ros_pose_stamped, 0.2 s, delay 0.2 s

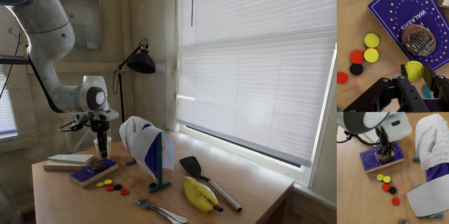R 510 221 109, 3 0 -100, 47 88 2, 30. Camera 192 -506 481, 69 69 -24, 71 -71 -1
pose: {position: {x: 0.5101, y: 0.2210, z: 0.1085}, orientation: {x: 0.241, y: 0.970, z: 0.006, w: 0.016}}
gripper: {position: 0.0302}

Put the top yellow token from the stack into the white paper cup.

pose: {position: {x: 0.5301, y: 0.2735, z: 0.1287}, orientation: {x: 0.255, y: 0.967, z: 0.003, w: 0.001}}
gripper: {position: 0.0004}
